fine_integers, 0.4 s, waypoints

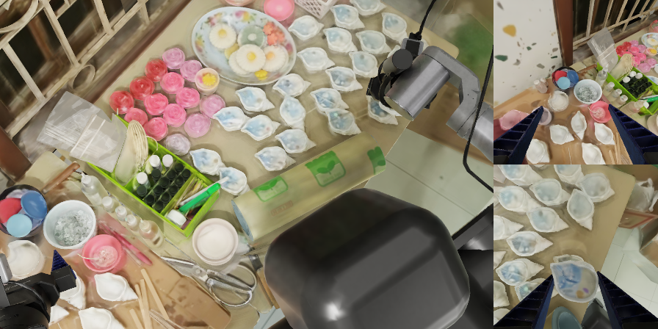R 373 -481 97, 32 -29 -90, -73 -68 -4, 64. L 432 320 255, 77 -22 -60, -25 -97 3, 103. Camera 49 120 1302, 29 -19 -94, -56 -83 0
37333,-48140,9712,26872,-11860,6323,6361,43204,31983,25465,26719,-3184,13300,10340

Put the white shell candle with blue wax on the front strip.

38250,-53509,8785,26782,-11935,6352,4746,43204,31983,25465,26719,-3184,13300,10340
